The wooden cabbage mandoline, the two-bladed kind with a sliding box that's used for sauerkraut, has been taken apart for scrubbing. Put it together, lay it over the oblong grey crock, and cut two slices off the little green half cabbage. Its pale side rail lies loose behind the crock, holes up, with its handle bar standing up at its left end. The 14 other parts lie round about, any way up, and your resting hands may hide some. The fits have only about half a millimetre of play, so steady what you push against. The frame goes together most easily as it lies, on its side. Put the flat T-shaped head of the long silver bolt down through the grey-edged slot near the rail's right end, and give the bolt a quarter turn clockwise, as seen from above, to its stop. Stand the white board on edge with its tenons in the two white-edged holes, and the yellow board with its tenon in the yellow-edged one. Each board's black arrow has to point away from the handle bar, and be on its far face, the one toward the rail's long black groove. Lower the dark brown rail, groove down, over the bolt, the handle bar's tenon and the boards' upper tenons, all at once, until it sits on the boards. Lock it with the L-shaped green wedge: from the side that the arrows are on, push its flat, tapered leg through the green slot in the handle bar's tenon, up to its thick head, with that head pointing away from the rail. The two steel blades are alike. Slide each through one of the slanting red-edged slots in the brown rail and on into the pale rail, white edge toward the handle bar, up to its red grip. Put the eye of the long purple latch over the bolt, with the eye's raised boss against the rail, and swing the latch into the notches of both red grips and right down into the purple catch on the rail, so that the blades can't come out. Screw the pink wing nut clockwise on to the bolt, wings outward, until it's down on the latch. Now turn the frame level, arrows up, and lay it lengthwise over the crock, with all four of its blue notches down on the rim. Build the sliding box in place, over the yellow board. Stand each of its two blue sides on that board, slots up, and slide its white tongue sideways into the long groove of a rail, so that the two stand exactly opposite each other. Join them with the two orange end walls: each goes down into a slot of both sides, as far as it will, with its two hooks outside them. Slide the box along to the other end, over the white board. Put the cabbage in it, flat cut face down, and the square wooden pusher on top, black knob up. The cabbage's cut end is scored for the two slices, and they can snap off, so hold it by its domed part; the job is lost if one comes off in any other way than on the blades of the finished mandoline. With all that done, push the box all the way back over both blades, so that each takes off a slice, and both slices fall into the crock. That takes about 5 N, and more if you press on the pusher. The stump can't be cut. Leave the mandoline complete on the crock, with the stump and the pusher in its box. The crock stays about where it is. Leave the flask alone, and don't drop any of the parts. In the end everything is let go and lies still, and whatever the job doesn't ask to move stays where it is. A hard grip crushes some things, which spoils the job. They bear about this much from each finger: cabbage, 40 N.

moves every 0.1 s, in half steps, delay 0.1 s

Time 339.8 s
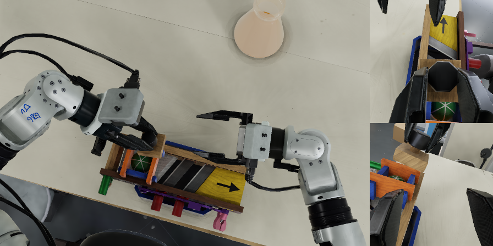C575 R503684294402514513510478597052e556676242 L487681289572563472476485404022e421663274

R477526470461482482500 L476532485534508536490
R477520470475484489500 L482524492524504526490
R486510481489490496500 L488514503511498512490
R495502495 L492506510505494505490
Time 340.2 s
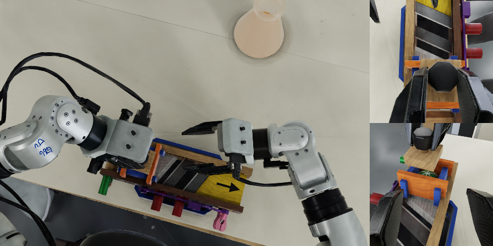C575 R498688288403526497496499600052e555673245 L484686284555581480469498405022e420659274

L497502513502494500490
R503498505 L497500513
R505498505 L497500513
R505498505 L497500513
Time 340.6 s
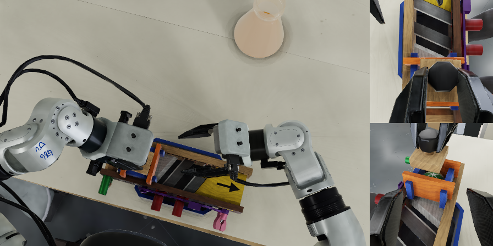C575 R498688287404526495494500600052e555674245 L484687284554582481469498405022e420659273

R503498505 L498500511
R503498503 L499500506
hold
hold
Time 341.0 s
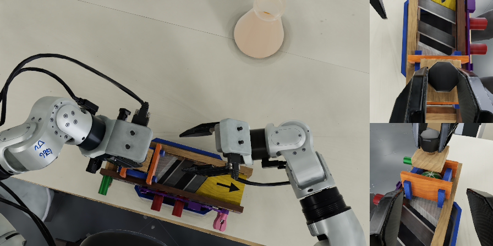C575 R498688288403526496495500600052e555674245 L483687285555582482470499404022e420659273

hold
hold
L498502500502500508490
L496506501503500516490
L496512501503502522490
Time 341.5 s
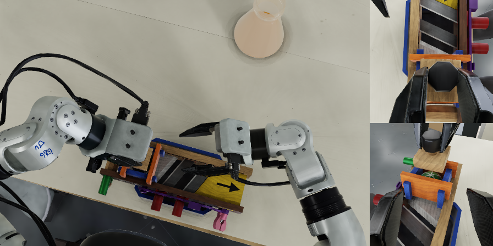C575 R498688288403526496495500600052e555674245 L483687286553583484471500404022e421659274

L495518497501502524490
L498516498499502516490
L498514498500500508490
L500512498
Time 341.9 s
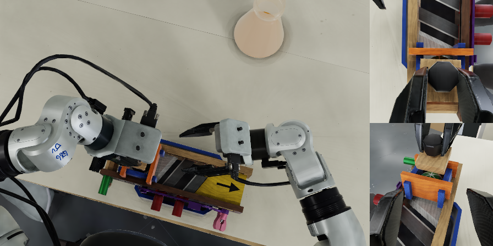C575 R498688287403526495495500600052e555674245 L483688286544588485471498404022e424656276

L502512498
L503508497
L505504497
L507502494
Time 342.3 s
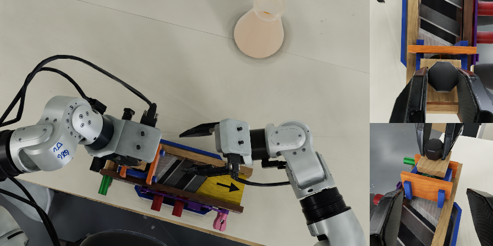C575 R498688287403526495495500600052e555674245 L482690286544589485472497404022e424657276

L507502494
L507502494
L507502494500502498490
L505500495498502490490
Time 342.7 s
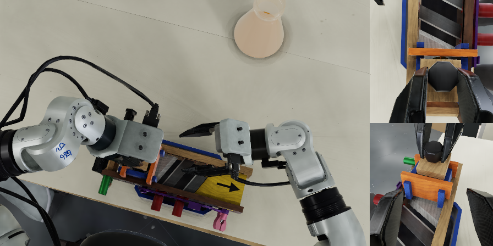C575 R498688287403526495495500600052e555674245 L483690286544589485472497404022e424658276

L501500496494504483490
L501498496495506478490
L501498494493504479490
L501502494494502483490
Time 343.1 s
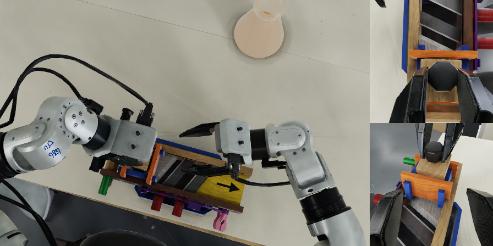C575 R498688287403526496495500600052e555674245 L483690286552584483471499404022e421660274

L501506494493502487490
L501506494495504495490
L501506494
L499508494
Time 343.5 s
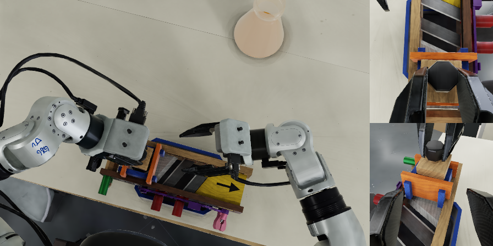C575 R498688287403526496495500600052e555674245 L483690286558579482470500404022e419662272

L500508492
L500508492
L498506492
L499506494
L499506494
L499506494
L499506494
L499506494
L499506494
L499506494
L497504495500500508490
L497502495501500516490
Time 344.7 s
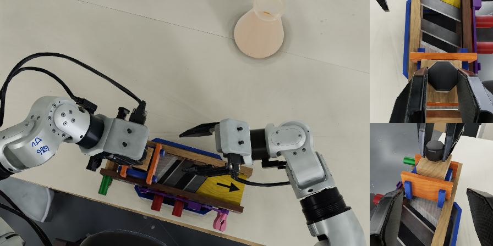C575 R498688287403526496495500600052e555674245 L483690286558579481470500405022e419661272

L495500495503500522490
L495498497505500523490
L496496499507500523490
L496496499507500523490
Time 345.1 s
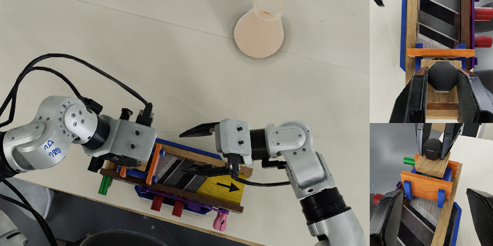C575 R498688287403526496495500600052e555674245 L483690286548586483471497404022e422658275

L494496501507500521490
L494496501507500521490
L497500503507500513490
L498504502506500507490
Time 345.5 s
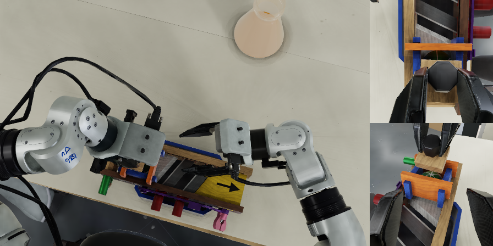C575 R498688287403526496495500600052e555674245 L482689286536592486470497405022e426655277

L500506502
L502506502
L504504501
L506502501
